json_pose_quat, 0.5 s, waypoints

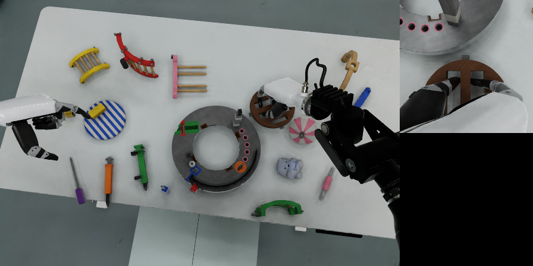R 498 -134 -4, -24 45 -86, 91 42 -3, 13, tips -25 138 199, -32 170 214, -39 127 163, -60 130 156, -82 134 150. L 327 289 182, -44 -69 -57, 87 -48 -8, 91, tips 26 92 187, 23 213 189, 37 127 148, 58 132 142, 80 136 135. Camera 184 -1 773, 29 4 -96, 9 -100 -1
{"right": {"position": [0.498, -0.134, -0.004], "rotation": [0.229, -0.522, -0.812, -0.128], "gripper": 0.013, "thumb": [-0.025, 0.138, 0.199], "index": [-0.032, 0.170, 0.214], "middle": [-0.039, 0.127, 0.163], "ring": [-0.060, 0.130, 0.156], "little": [-0.082, 0.134, 0.150]}, "left": {"position": [0.327, 0.289, 0.182], "rotation": [0.203, 0.754, 0.465, -0.418], "gripper": 0.091, "thumb": [0.026, 0.092, 0.187], "index": [0.023, 0.213, 0.189], "middle": [0.037, 0.127, 0.148], "ring": [0.058, 0.132, 0.142], "little": [0.080, 0.136, 0.135]}}

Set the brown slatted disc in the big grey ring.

{"right": {"position": [0.500, -0.134, 0.001], "rotation": [0.226, -0.522, -0.811, -0.133], "gripper": 0.000, "index": [-0.032, 0.171, 0.214]}}
